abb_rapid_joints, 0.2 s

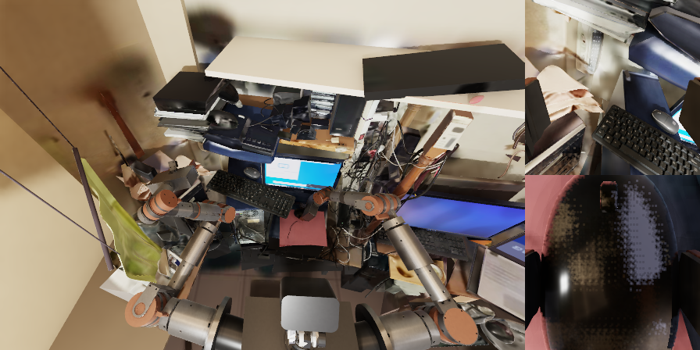R joints 10 98 -62 -55 -19 -33 147, 579 -113 30, 11 32 -94, 94 -34 -1, 67. L joints -10 100 68 114 -140 130 22, 473 419 544, 94 1 -35, 11 -96 25, 72. Camera -86 77 1183, 63 4 -77, 5 -100 -2
T_ROB_R: MoveAbsJ [10.2,98.1,-61.6,-54.8,-19.0,-33.4,147.1], vmax, fine, tool0;
T_ROB_R: g_MoveTo 67.3;
T_ROB_L: MoveAbsJ [-10.1,99.6,68.2,113.9,-139.6,129.6,22.5], vmax, fine, tool0;
T_ROB_L: g_MoveTo 71.9;

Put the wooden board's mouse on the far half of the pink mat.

T_ROB_R: MoveAbsJ [10.5,98.3,-62.0,-55.5,-19.0,-32.3,147.4], vmax, fine, tool0;
T_ROB_R: g_MoveTo 72.0;
T_ROB_L: g_MoveTo 71.2;
